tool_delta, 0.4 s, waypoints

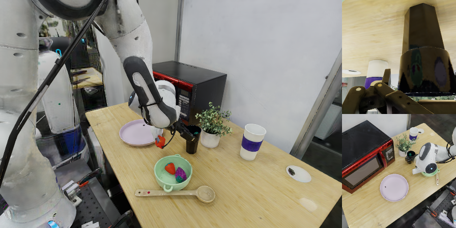R 107 493 666, 72 66 23, -30 0 95, 87. Camera 598, 1 50 87, 100 -1 0

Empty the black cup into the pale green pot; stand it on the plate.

R498504501499498499447
